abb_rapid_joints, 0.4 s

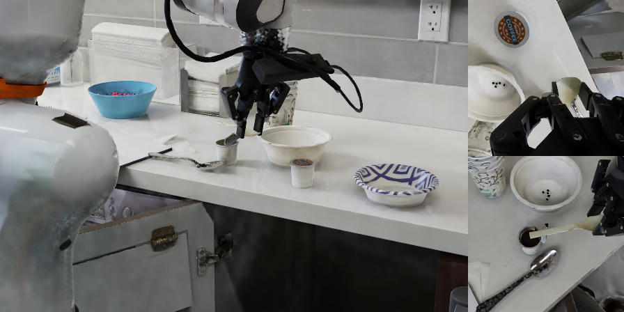R joints -2 16 4 -111 15 134 -68, 643 63 107, 12 22 -97, -87 50 0, 35. Camera -520 -567 491, 82 47 -31, 50 -87 0
MoveAbsJ [-1.6,16.1,4.0,-110.9,15.4,134.1,-68.4], vmax, fine, tool0;
g_MoveTo 35.2;

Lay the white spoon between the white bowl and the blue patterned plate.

MoveAbsJ [-5.8,27.0,0.1,-92.9,15.6,127.9,-64.9], vmax, fine, tool0;
g_MoveTo 0.0;
